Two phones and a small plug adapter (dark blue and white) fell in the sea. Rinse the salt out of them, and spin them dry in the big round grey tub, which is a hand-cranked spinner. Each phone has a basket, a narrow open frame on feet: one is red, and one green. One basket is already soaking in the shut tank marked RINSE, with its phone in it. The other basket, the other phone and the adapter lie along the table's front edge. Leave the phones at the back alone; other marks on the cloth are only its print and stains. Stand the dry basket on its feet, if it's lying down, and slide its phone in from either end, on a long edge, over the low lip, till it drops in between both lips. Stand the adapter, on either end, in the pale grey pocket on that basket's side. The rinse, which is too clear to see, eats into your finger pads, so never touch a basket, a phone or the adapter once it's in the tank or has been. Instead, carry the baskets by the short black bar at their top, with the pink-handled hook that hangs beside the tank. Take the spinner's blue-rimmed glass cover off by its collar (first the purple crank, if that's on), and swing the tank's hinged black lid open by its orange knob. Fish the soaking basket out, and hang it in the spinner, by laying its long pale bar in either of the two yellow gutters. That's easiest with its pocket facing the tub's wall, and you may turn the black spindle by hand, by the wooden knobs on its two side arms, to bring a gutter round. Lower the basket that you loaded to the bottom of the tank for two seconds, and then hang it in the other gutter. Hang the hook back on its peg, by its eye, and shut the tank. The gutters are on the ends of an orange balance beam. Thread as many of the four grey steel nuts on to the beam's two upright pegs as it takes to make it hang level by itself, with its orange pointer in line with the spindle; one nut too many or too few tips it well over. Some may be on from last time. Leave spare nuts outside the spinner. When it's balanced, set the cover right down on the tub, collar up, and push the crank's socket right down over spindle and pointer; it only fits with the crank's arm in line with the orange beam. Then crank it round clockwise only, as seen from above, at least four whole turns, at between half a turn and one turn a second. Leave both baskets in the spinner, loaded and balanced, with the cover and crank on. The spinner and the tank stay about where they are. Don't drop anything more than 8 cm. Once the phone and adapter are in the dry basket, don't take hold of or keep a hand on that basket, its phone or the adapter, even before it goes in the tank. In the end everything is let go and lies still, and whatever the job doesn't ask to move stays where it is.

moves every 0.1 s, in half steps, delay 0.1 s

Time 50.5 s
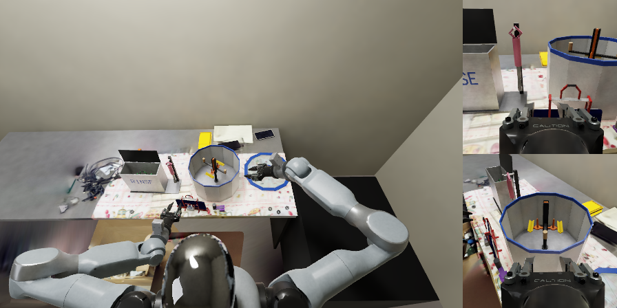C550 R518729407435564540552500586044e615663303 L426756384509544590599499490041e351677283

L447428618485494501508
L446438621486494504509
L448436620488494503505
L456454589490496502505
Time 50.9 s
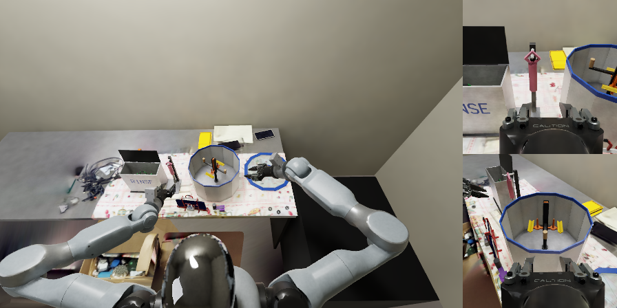C550 R518729407435564540552500586044e615663303 L418744403507554584600499493050e351670282

L465462567495496503500
L480486532
L492490515
hold
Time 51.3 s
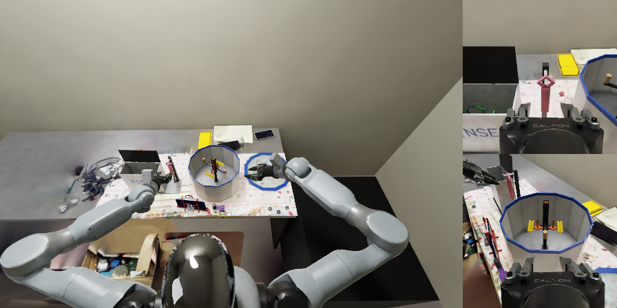C550 R518729407435564540552500586044e615663303 L412737416504559581600500495054e354665289

hold
L500516520
L502530537
L502544555
L500550566
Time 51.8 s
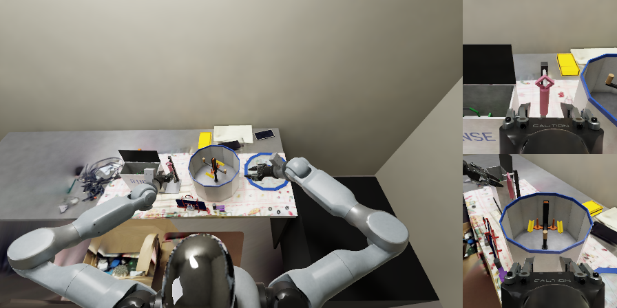C550 R518729407435564540552500586044e615663303 L413741421505559581600500495054e356665294

L497540555
L492524539
L494510520502498499460
L497502508500498500460
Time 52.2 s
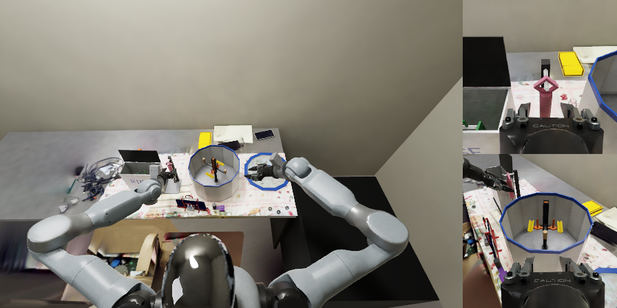C550 R518729407435564540552500586044e615663303 L413749431504559581600500495049e361666303

L498500501500500500460
L498498501500500500475
L498498501500500500481
L498498501500500500481
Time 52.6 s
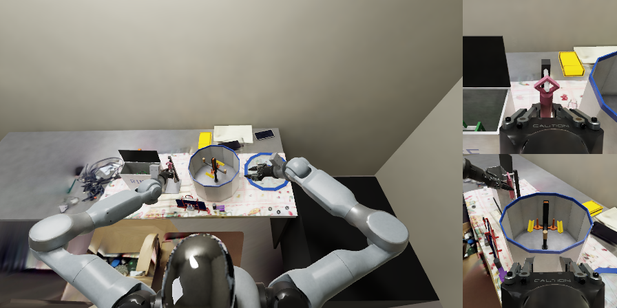C550 R518729407435564540552500586044e615663303 L413749431504559580600500495020e361666304

L498498501500500500481
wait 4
L498490496
L499482494
L499484483
L499492474
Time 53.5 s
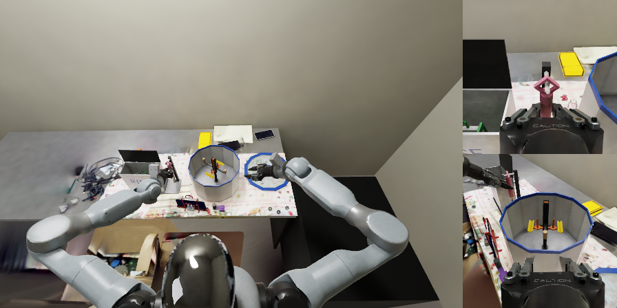C550 R518729407435564540552500586044e615663303 L413747430504559580600500495020e360666303

L498494463
L499494456
L495476456
L488460457
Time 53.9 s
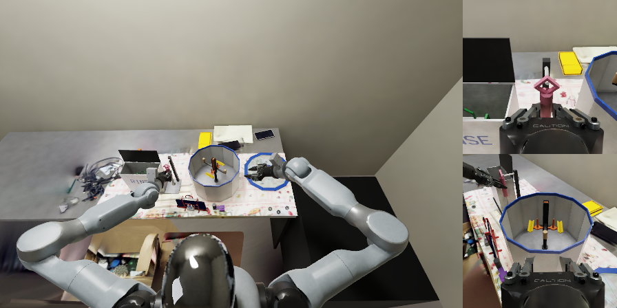C550 R518729407435564540552500586044e615663303 L412745423504559580600500495020e357666296

L473420466
L465394468
L459372475
L460374472
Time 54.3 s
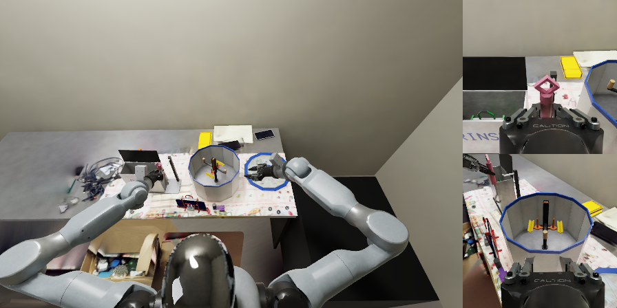C550 R518729407435564540552500586044e615663303 L406728415504560580600500495020e352665283

L451374477
L447378481
L422410508
L405440534
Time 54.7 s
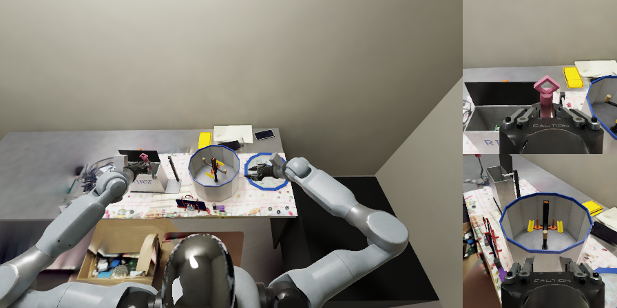C550 R518729407435564540552500586044e615663303 L398707411504560580600500494020e350667272

L387488556e504478505
L385508570e509466518
L403536557
L426542540
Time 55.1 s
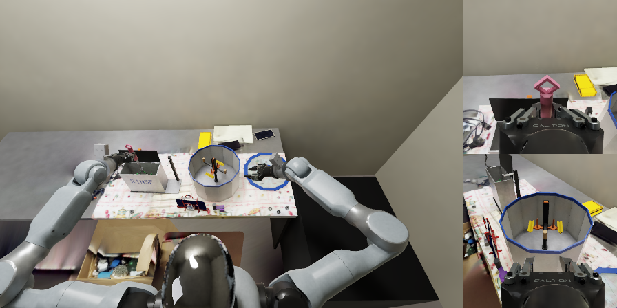C550 R518729407435564540552500586044e615663303 L377701422505559581600500494020e351663273

L465552519
L486556507
L498568501e502492504
L499578498e502492504
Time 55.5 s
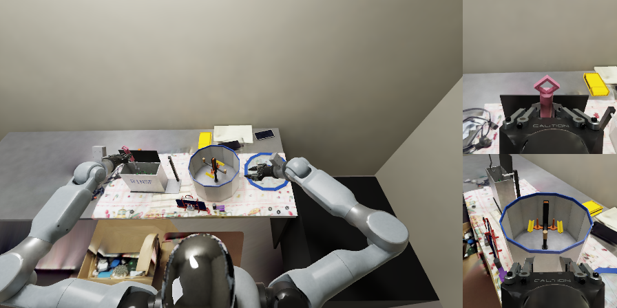C550 R518729407435564540552500586044e615663303 L370711426504559581600500495020e351663276

L501572497
L504560498
L504534509
L503512521
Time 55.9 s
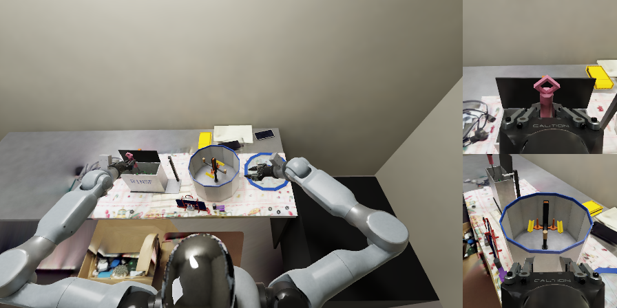C550 R518729407435564540552500586044e615663303 L370724426504559580600500495020e352663277

L500494529
L499492525
L499486516
L499480507e506480504
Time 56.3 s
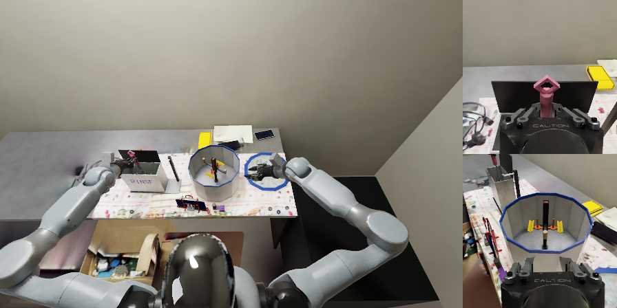C550 R518729407435564540552500586044e615663303 L371724430504560580600500495020e353661282

L499486503e504482500
L498494501
hold
hold
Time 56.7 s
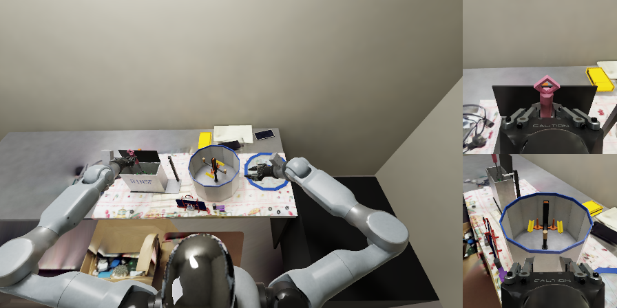C550 R518729407435564540552500586044e615663303 L371722431504559580600500495020e354658282

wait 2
L500490500
L500478500
L501464502
L500450504
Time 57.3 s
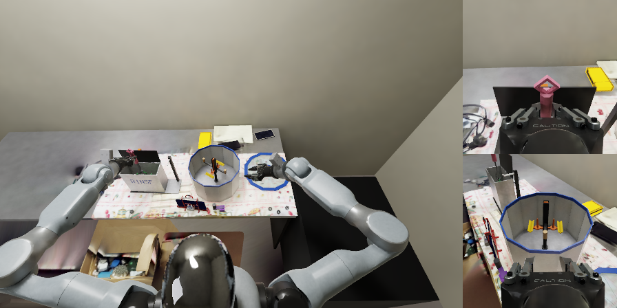C550 R518729407435564540552500586044e615663303 L371720430504560580600500495020e354658282

L500422504
L500404504
L502388508e514452493
L501388506e520442495
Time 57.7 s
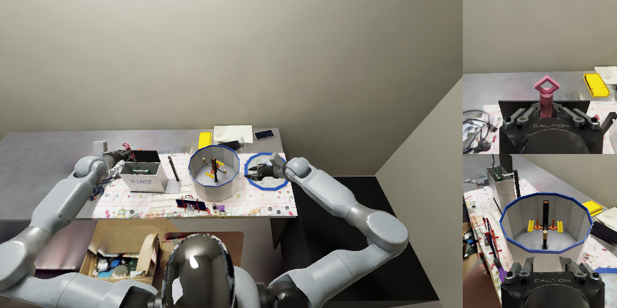C550 R518729407435564540552500586044e615663303 L371706430504560580600499495020e355654280

L497390504
L495394503
L497390504
L503384505e539426497
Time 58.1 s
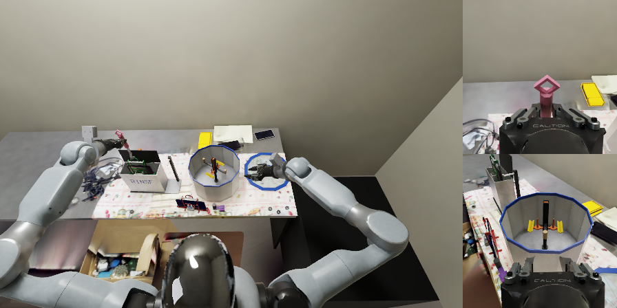C550 R518729407435564540552500586044e615663303 L371685430504561579600500495020e359644280

L503396501e549412492
L498412496
L518436482503504501490
L540448468503510501490
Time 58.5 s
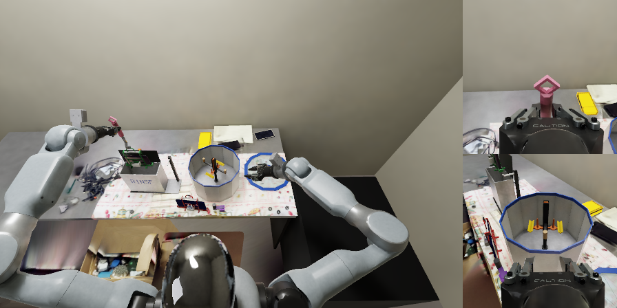C550 R518729407435564540552500586044e615663303 L373666429505559580600499494020e367629278

L566454453500514500490e536448454
L580452444499516503490e544442448
L590454446501518502490
L591464450500516500490
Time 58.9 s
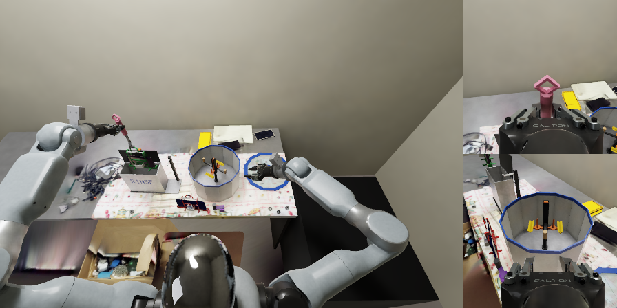C550 R518729407435564540552500586044e615663303 L386656420513559580599499484020e374620269

L599476457500516500490e541460465
L605478464501516502490
L607490474499514503490
L612496480501512502490e554460488
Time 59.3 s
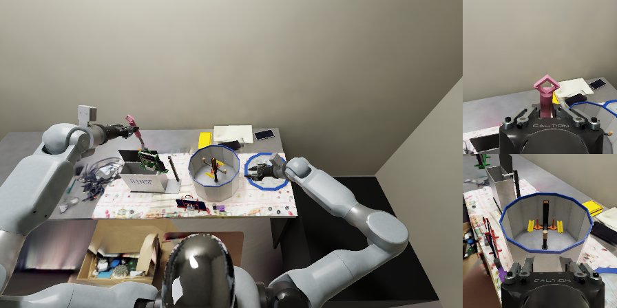C550 R518729407435564540552500586044e615663303 L406651411522559577596499473020e381613263

L618496482501512502490e568452490
L611502483499512503490
L609512492501512502490
L611518501503514501490e550474516
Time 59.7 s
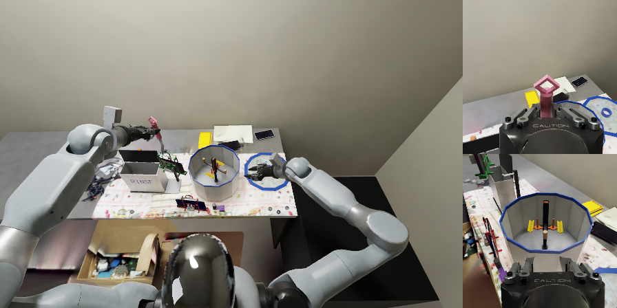C550 R518729407435564540552500586044e615663303 L427651408528560575594499466020e390606261

L605538512500518500490e548478537
L595550523498518501490
L584560533498518501490
L582556538500520500490
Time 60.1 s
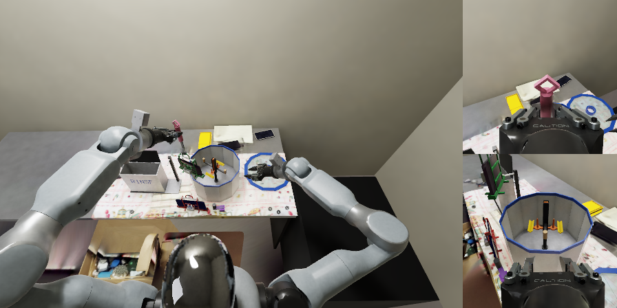C550 R518729407435564540552500586044e615663303 L450659411537559571589500454020e399603270

L561548535500516500490
L547540529502512499490
L526530517502506499490
L509530505
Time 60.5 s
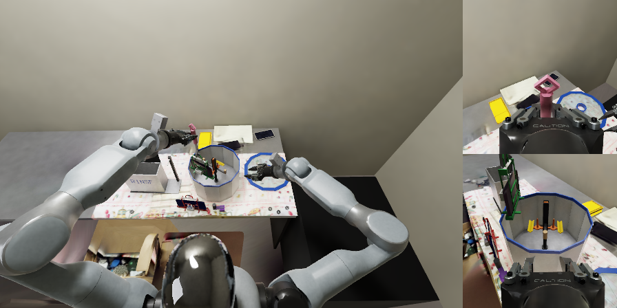C550 R518729407435564540552500586044e615663303 L462670417545559567584499445020e401604282

L503514501
L500506500
hold
hold
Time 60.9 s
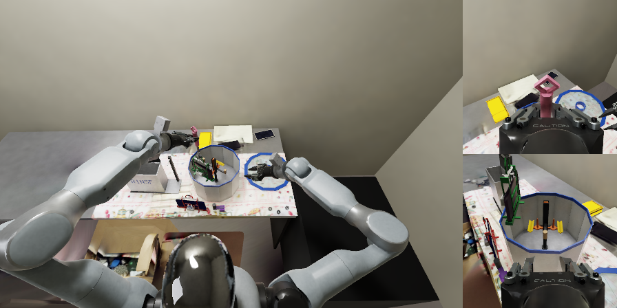C550 R518729407435564540552500586044e615663303 L463673417545560567583499445020e401604283

hold
hold
hold
hold
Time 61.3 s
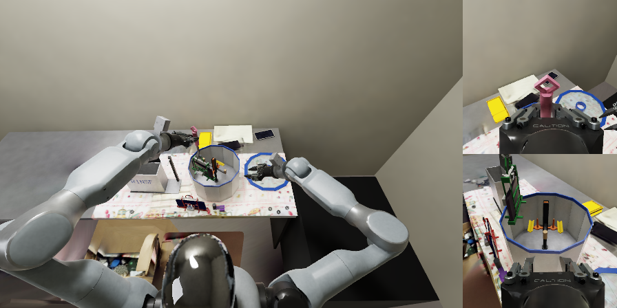C550 R518729407435564540552500586044e615663303 L463672418545559567583499445020e401604283

hold
hold
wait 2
L501518502
L503536501
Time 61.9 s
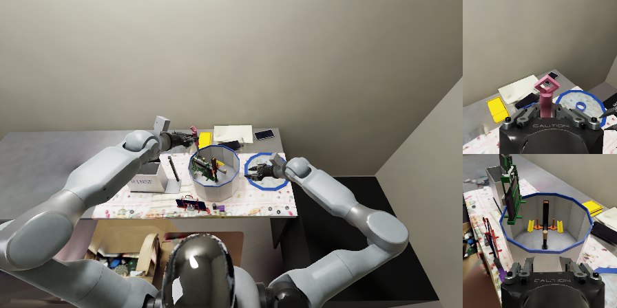C550 R518729407435564540552500586044e615663303 L463672418545559567583500445020e401604284

L503556496
L504560494
L502568495
L500574496
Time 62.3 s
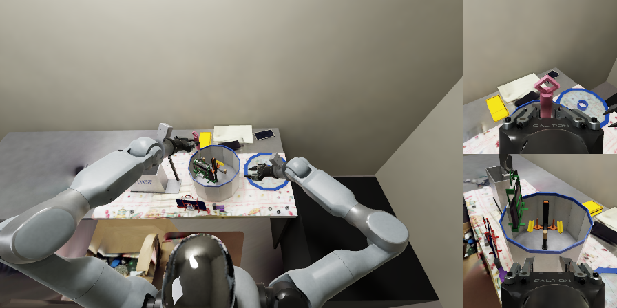C550 R518729407435564540552500586044e615663303 L463682418545558568583500445020e400606287

L501580497
L504578498e484522536
L505580502e484526541
L511576504
